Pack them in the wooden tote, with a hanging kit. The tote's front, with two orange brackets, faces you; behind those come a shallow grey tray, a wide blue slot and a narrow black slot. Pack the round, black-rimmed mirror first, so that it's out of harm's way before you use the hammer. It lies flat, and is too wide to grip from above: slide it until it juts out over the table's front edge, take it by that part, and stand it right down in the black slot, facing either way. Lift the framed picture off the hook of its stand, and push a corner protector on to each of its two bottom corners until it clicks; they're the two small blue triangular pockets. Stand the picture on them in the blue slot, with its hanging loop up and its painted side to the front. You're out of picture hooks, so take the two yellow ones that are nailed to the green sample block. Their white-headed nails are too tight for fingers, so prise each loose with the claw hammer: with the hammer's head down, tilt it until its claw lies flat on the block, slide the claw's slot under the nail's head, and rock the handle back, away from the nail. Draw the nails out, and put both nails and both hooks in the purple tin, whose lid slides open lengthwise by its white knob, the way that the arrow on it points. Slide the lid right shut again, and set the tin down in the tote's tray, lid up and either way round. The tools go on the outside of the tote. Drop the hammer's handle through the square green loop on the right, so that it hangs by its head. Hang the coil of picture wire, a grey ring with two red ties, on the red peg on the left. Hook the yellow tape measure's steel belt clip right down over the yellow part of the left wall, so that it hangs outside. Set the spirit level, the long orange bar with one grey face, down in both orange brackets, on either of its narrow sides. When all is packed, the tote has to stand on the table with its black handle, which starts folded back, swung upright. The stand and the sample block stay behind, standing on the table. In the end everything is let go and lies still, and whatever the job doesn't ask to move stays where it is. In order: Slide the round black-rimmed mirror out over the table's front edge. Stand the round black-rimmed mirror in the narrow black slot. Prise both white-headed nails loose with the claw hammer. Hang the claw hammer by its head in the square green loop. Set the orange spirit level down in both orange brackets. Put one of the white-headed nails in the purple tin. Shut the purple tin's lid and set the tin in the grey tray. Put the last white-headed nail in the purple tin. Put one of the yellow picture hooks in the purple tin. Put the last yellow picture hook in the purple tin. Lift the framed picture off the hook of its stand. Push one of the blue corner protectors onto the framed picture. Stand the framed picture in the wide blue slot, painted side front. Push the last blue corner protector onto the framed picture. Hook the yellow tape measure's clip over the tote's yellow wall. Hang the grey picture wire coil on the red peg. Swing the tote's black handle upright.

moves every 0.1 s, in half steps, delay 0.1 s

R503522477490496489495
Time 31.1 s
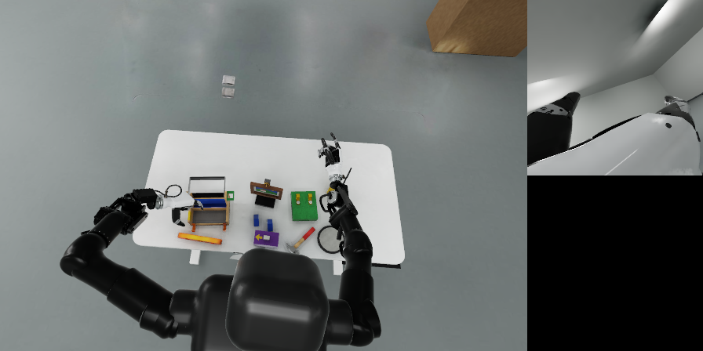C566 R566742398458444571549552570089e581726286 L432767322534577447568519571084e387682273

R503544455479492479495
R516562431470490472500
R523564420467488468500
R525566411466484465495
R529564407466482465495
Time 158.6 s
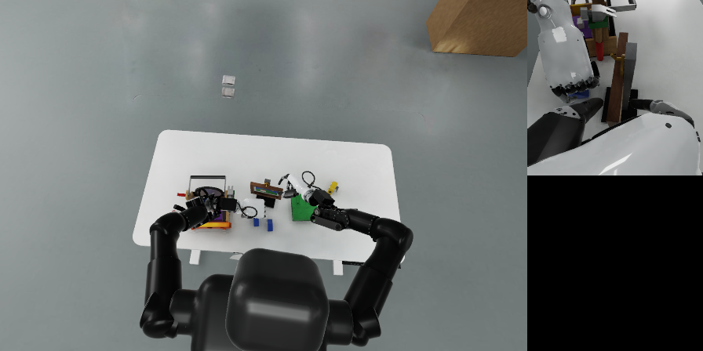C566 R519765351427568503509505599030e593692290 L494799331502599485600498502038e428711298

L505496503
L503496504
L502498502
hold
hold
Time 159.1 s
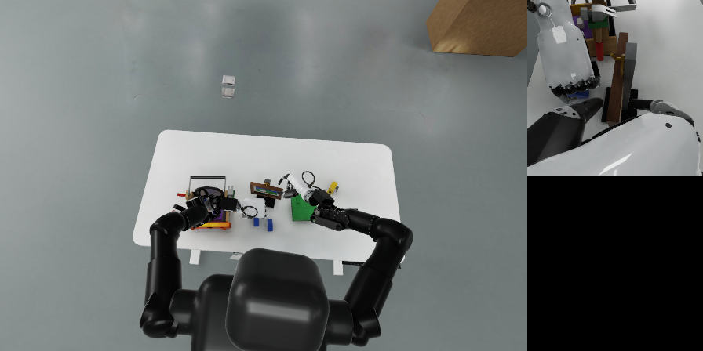C566 R519765351427568503509505599030e593693290 L495799332503599485600497502038e428711298

hold
R488508504 L500514498
R477516505 L499528494498498500500
R474518504 L498532488
R480516503 L500528488
R488510502 L499520492
R492508501 L499516494
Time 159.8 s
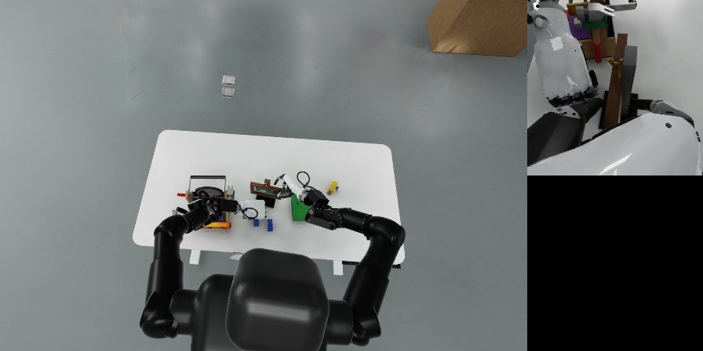C566 R515769352427568503509505599030e590695292 L495803331504599485600497503038e430714297

R496504503500500500467 L497510496500502502460
R498500500500500500467 L497506494500502502460
R500500500500500500490 L497502496498500500483
R500500500500500500490 L497502496498500500483
R500500500500500500490 L498502498500500502483
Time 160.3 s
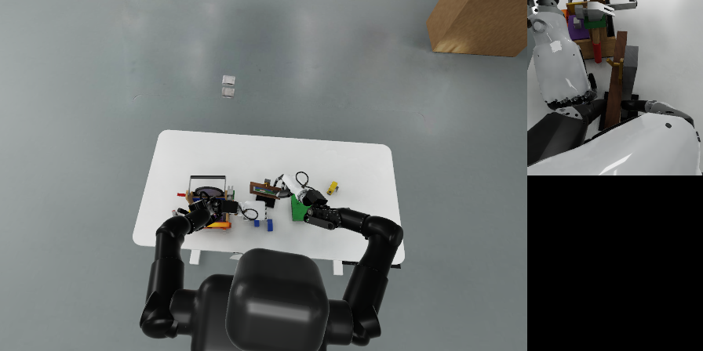C566 R514769352427568503509505599013e589696293 L495805331504599484600497503021e431715297

hold
L496502499
L496502501
L496502501
hold
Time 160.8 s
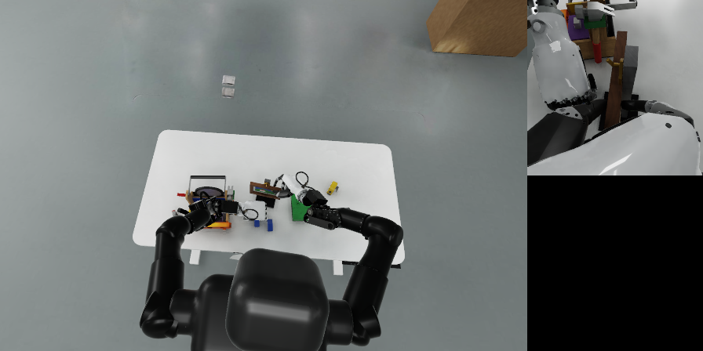C566 R514769352427568503509505599013e589696293 L495805331503599484600497503021e431715297

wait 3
R500492500 L498484500
R500486500 L498466500
R500482502 L503450504
R501480504 L505448505
R500486502 L507466505
R500492502 L507484505
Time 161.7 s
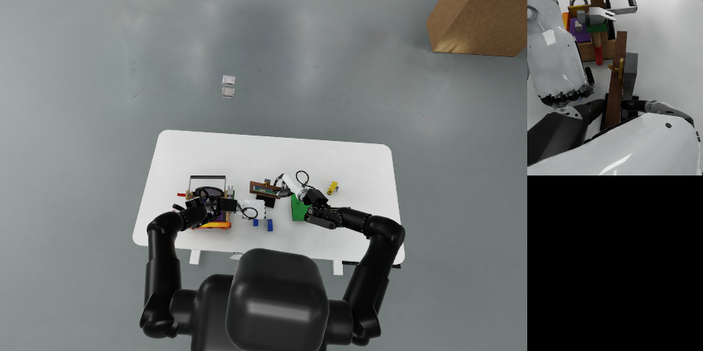C566 R514767352427568503509505599013e589694293 L494798330501599484600499502021e426709299

R498498486 L506492501
R494498473 L506492501
R493498465 L508494503
R495498466 L508494501
R497498480 L506496501
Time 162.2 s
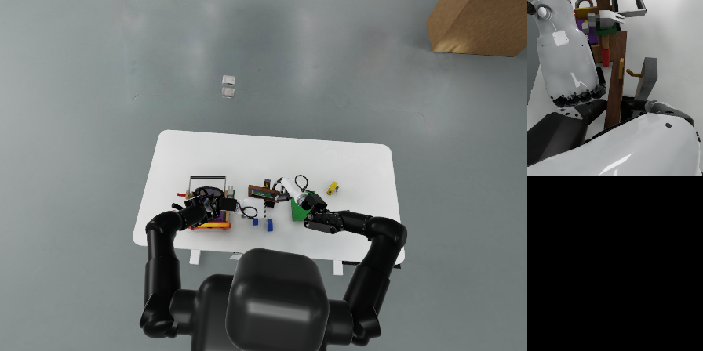C566 R512766346426568503509505599013e590693292 L494797331502599484600499503021e426708299

R501500494 L506496499
hold
hold
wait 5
L491496495497486490490
L483490492493472481490
